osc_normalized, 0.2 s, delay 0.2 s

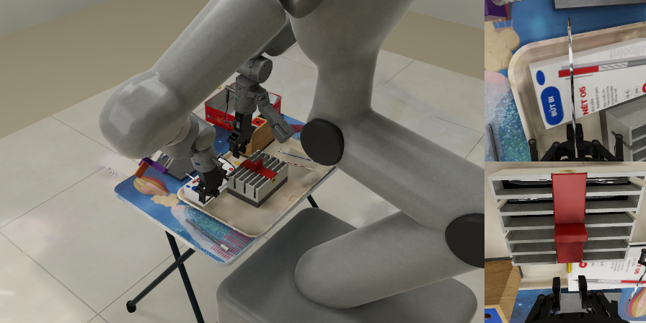R 273 22 93, 12 2 -99, -8 100 1, 21. L 249 145 40, 12 -31 -94, -5 -95 31, 1. Camera -432 811 860, 53 -60 -61, -75 -66 0

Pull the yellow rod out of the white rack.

[-0.004, -0.003, -0.004, -0.002, 0.004, -0.002, 0.39, -0.001, 0.000, 0.000, 0.004, 0.000, -0.001, 0.60]
